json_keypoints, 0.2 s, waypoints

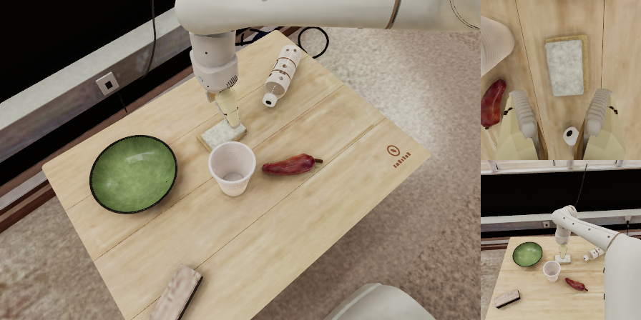R 650 -43 120, -6 0 -100, 99 -13 -6, 81. Camera 288 200 705, 36 -29 -89, -65 -76 -1
{"arm": {"points": [657.2, -43.4, 240.3, 600.5, -36.3, 123.4, 700.2, -49.3, 117.6]}}

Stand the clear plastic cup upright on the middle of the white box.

{"arm": {"points": [636.7, -25.7, 285.6, 585.4, -13.2, 170.0, 666.0, -33.0, 162.2]}}
